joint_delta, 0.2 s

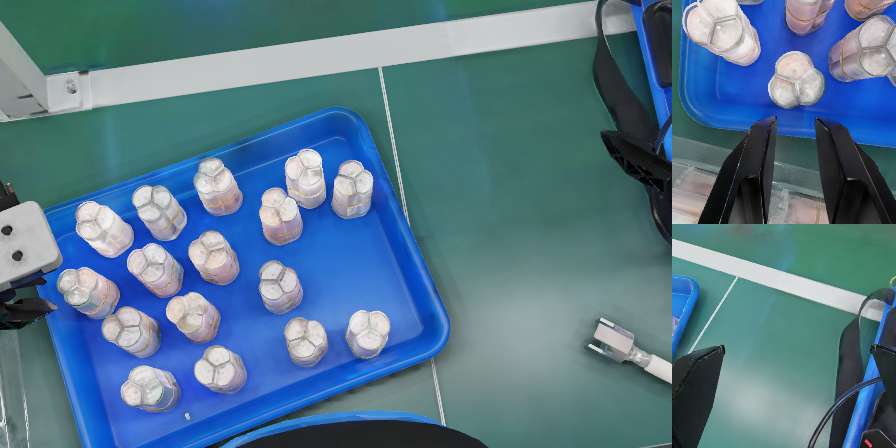R joints -18 -54 -33 -20 32 74 46, 296 -264 181, 72 35 -60, 40 -92 -5, 82. L joints -28 78 -13 -9 -10 38 -76, 247 230 89, 10 -36 -93, -95 -32 2, 21. Camera 101 6 707, 27 -4 -96, -14 -99 0

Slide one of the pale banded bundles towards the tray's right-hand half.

L491467446505553520545499
